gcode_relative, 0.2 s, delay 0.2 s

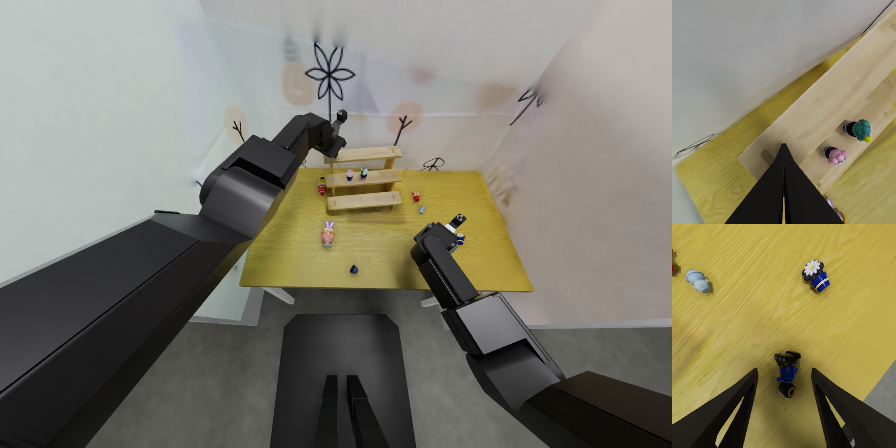R 472 -299 53, 25 -35 -90, -78 -62 2, 59. L 779 27 179, 41 -31 -86, -61 -79 -1, 0. Base. Camera 219 26 642, 50 0 -87, 0 -100 0

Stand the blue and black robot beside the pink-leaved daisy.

T1 G91 G1 X-2.1 Y0.3 Z-12.2 A0.1 B0.0 C0.0 S60.1
T2 G91 G1 X-0.5 Y0.0 Z0.0 A0.0 B0.3 C0.0 S0.0
